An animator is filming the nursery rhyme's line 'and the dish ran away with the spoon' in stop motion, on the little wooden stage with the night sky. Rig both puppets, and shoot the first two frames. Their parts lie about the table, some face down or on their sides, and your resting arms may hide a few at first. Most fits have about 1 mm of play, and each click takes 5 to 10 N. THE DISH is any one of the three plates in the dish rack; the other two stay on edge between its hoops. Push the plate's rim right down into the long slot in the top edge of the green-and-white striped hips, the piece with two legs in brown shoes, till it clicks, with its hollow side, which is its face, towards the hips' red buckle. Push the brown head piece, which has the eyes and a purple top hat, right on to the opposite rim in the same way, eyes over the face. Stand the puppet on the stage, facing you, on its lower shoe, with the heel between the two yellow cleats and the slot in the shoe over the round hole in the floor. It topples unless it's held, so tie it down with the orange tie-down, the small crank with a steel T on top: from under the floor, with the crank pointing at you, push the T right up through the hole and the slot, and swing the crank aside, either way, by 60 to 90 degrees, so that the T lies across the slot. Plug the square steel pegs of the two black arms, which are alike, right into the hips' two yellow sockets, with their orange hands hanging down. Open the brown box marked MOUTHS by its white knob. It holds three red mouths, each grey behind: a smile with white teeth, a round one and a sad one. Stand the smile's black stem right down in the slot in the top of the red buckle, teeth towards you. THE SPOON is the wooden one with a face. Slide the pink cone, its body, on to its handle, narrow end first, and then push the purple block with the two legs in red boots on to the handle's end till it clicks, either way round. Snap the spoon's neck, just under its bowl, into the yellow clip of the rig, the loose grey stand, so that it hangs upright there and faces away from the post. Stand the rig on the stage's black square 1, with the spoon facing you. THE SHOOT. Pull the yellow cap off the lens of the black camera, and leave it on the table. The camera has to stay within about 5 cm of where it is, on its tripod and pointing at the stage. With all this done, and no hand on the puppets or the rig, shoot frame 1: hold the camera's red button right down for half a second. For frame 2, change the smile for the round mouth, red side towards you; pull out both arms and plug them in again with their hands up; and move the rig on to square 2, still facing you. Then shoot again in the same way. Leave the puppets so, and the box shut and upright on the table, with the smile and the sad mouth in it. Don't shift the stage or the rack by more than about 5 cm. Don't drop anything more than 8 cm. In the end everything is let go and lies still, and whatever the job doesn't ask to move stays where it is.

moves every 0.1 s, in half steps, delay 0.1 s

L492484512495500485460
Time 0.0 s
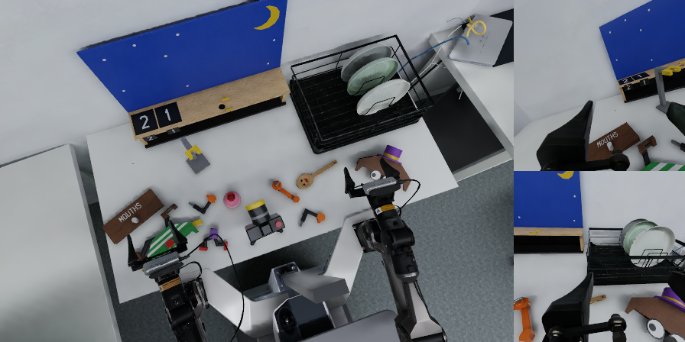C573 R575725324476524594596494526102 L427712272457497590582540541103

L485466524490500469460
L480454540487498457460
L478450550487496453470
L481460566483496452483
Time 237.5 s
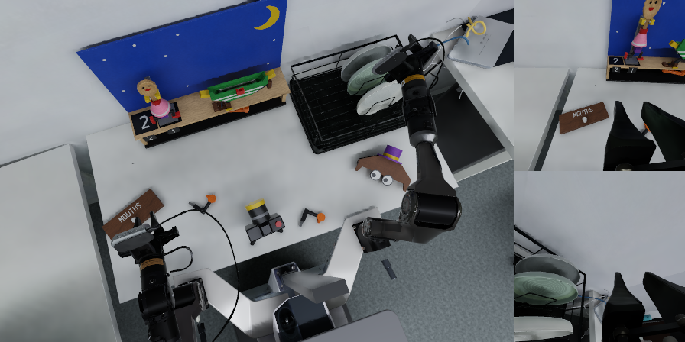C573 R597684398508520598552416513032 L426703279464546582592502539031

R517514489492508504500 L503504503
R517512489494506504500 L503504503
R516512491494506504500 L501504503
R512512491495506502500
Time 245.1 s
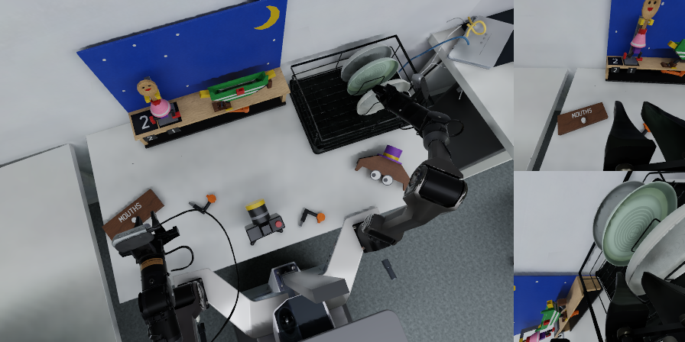C573 R590725386458551575557579478028 L426703279465545582592501538031

R502494507
R501496504
R499498502
hold
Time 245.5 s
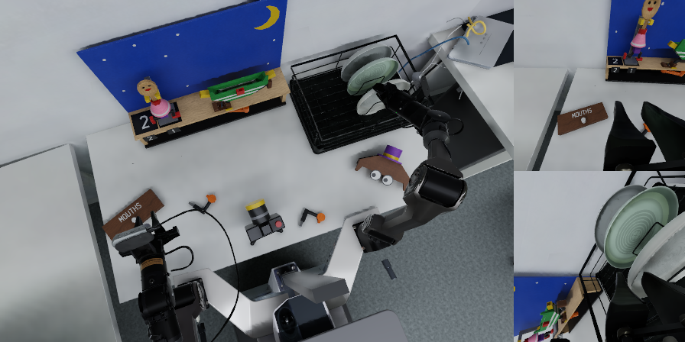C573 R590725386459551575558578479028 L426703279465545582592501538031

hold
hold
R500502500499500502472
R500502500499500502472
R500500500500500500486
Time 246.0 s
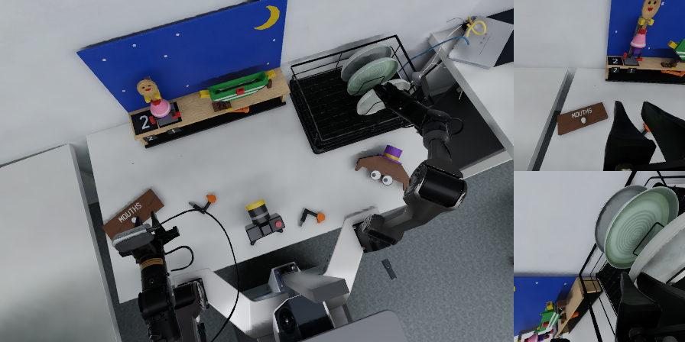C573 R590725387458551575558579479004 L426703279465545582592501538031

hold
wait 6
R500468500
R497436501
R497408503
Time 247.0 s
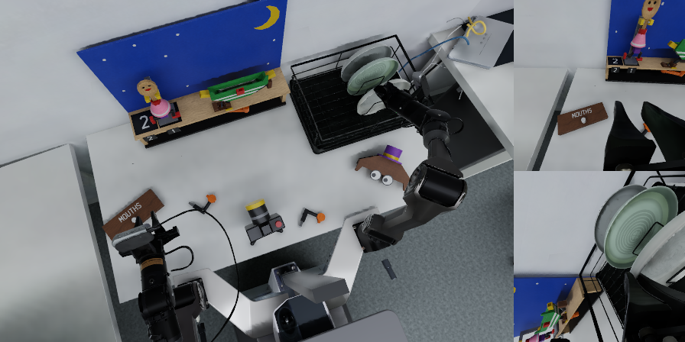C573 R591723387459552575558578477004 L426703279465545582592501538031

R495388502
R491380501
R489380500
R489384496505498504497
